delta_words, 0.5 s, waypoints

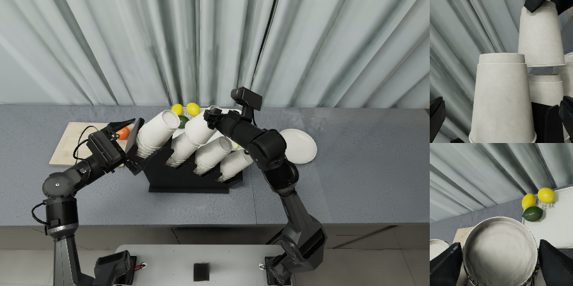R 20 481 414, -46 45 76, 81 56 16, 61. L -184 504 355, 68 9 72, 60 49 -63, 96. Camera 883, 2 83 56, 100 -3 0

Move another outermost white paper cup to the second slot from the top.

R right 1 up 1 near 1 tipaway 0 close 10 L right 1 up 1 near 2 tipaway 0 open 2
